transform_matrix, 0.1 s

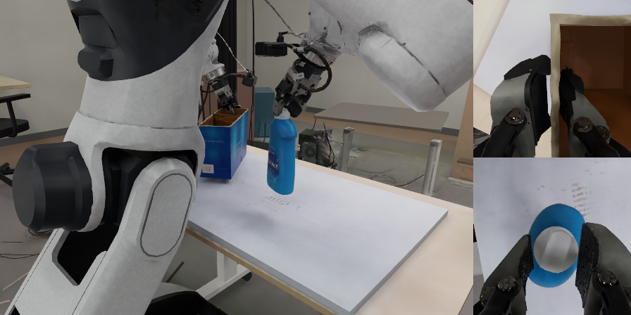R 229 -117 259, 7 57 -82, 99 -14 -1, 33. L 459 262 150, 23 -37 -90, -85 -53 0, 3. Camera -399 -588 416, 67 66 -33, 70 -71 0
right matrix: 0.121 0.990 0.067 0.229 0.810 -0.138 0.570 -0.117 0.574 -0.015 -0.819 0.259; gripper: 0.033
left matrix: 0.477 -0.848 0.230 0.459 -0.764 -0.530 -0.367 0.262 0.434 -0.001 -0.901 0.150; gripper: 0.003

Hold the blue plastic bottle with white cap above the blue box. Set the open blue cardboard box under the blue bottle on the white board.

right matrix: 0.117 0.990 0.082 0.250 0.808 -0.143 0.571 -0.118 0.577 0.000 -0.817 0.287; gripper: 0.000
left matrix: 0.550 -0.792 0.264 0.451 -0.713 -0.610 -0.346 0.239 0.435 0.002 -0.900 0.150; gripper: 0.000
